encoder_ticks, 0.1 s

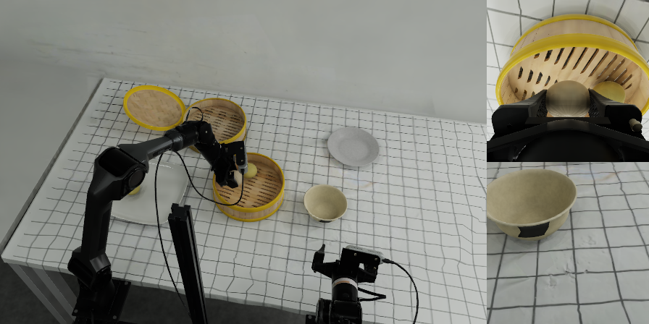R joints 1 1 2 -6 27 9, 168 -306 120, 90 -3 -43, -3 -100 -1, 100. L joints -29 117 -90 -25 53 62, 378 20 87, 8 -42 -91, 98 21 -2, 45. Camera -411 -153 1137, 63 11 -77, 18 -98 0
2056,2057,2068,1974,2352,2148,100,1719,3374,1029,1769,2655,2757,45

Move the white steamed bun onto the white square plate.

2056,2057,2068,1974,2352,2148,100,1719,3356,1014,1784,2682,2746,43
